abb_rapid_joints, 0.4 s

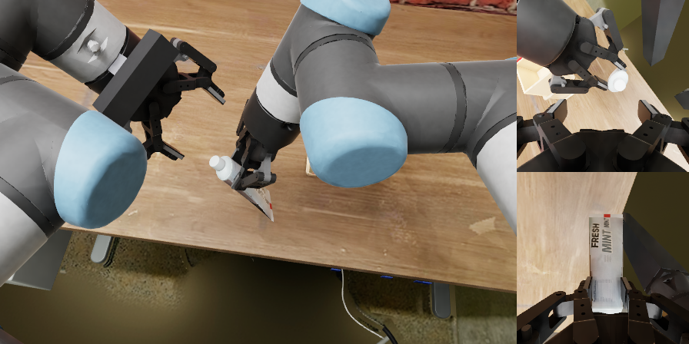R joints -168 -92 110 -100 -67 86, 370 62 240, -22 36 -91, -96 -26 13, 34. L joints -200 -106 119 -117 -118 101, 393 120 312, 4 -51 -86, -81 48 -32, 85. Camera 143 -2 745, 41 7 -91, 15 -99 -1
T_ROB_R: MoveAbsJ [-168.3,-91.7,109.9,-99.6,-67.0,86.3], vmax, fine, tool0;
T_ROB_R: g_MoveTo 33.6;
T_ROB_L: MoveAbsJ [-200.5,-106.4,119.0,-116.9,-117.7,100.5], vmax, fine, tool0;
T_ROB_L: g_MoveTo 84.8;

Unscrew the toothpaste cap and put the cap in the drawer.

T_ROB_R: g_MoveTo 0.0;
T_ROB_L: MoveAbsJ [-202.9,-111.2,124.1,-119.1,-117.5,97.2], vmax, fine, tool0;
T_ROB_L: g_MoveTo 85.0;
